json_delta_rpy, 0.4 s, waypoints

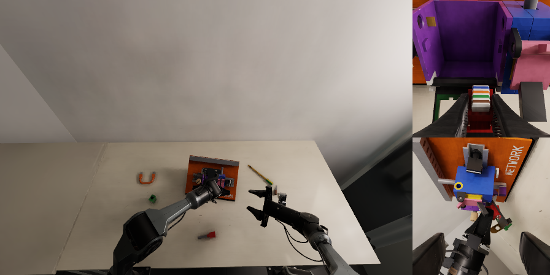R 265 -177 183, 57 69 -43, -67 9 -74, 70. L 336 -12 123, 41 -5 -91, -14 -99 -1, 22. Camera -52 34 926, 67 -2 -74, -1 -100 2

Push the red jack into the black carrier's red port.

{"right": {"position": {"x": 0.0, "y": 0.0, "z": 0.1}, "grip": 0.71}, "left": {"position": {"x": -4.4, "y": 0.3, "z": -1.0}, "rotation": {"roll": -1.6, "pitch": -9.9, "yaw": 0.1}, "grip": 0.00}}
